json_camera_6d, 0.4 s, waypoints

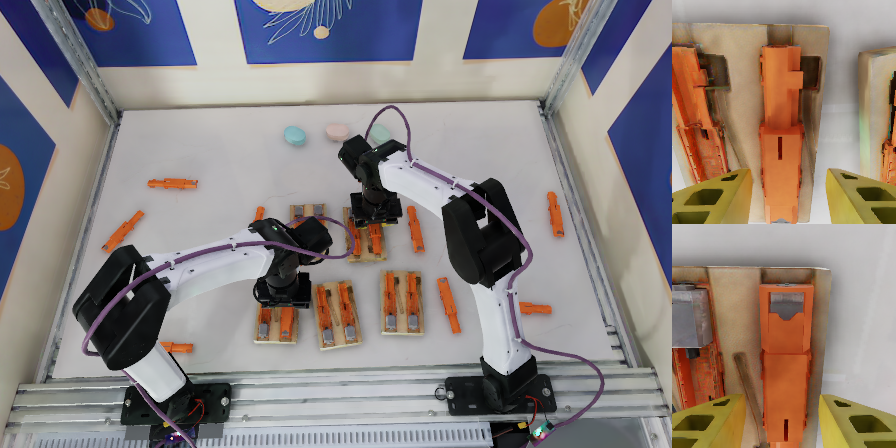R 85 -1 1065, 2 44 90, 100 -9 2, 36. L -95 161 959, 2 52 86, 100 1 -2, 35. Camera 954, -2 -51 -86
{"right": {"position": [0.085, -0.001, 1.065], "rotation": [-0.095, -0.894, 0.438, 0.995, -0.095, 0.024], "gripper": 0.036}, "left": {"position": [-0.095, 0.161, 0.959], "rotation": [0.017, -0.857, 0.515, 1.000, 0.006, -0.023], "gripper": 0.035}}

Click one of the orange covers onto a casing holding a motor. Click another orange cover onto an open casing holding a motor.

{"right": {"position": [0.154, -0.029, 1.018], "rotation": [-0.098, -0.886, 0.452, 0.995, -0.101, 0.018], "gripper": 0.036}, "left": {"position": [-0.204, 0.165, 0.902], "rotation": [-0.560, -0.724, 0.403, 0.829, -0.491, 0.268], "gripper": 0.036}}
